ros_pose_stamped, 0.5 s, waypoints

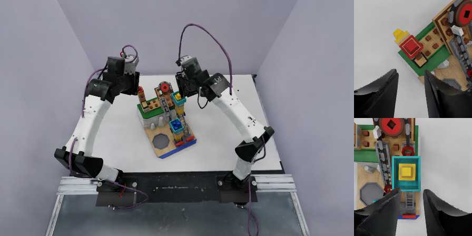R 349 -32 324, 68 33 -65, 43 -90 -1, 28. L 367 200 322, 75 -20 -63, -26 -96 0, 37. Camera -173 14 950, 51 -2 -86, -1 -100 1
right_pose: {position: {x: 0.3490, y: -0.0320, z: 0.3240}, orientation: {x: -0.886, y: -0.201, z: -0.406, w: 0.095}}
right_gripper: {position: 0.0279}
left_pose: {position: {x: 0.3670, y: 0.1998, z: 0.3223}, orientation: {x: 0.894, y: -0.120, z: 0.428, w: 0.057}}
left_gripper: {position: 0.0368}

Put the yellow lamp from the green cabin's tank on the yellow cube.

right_pose: {position: {x: 0.3565, y: -0.0184, z: 0.3250}, orientation: {x: -0.890, y: -0.197, z: -0.400, w: 0.094}}
right_gripper: {position: 0.0269}
left_pose: {position: {x: 0.3662, y: 0.1984, z: 0.3296}, orientation: {x: 0.885, y: -0.127, z: 0.444, w: 0.065}}
left_gripper: {position: 0.0353}
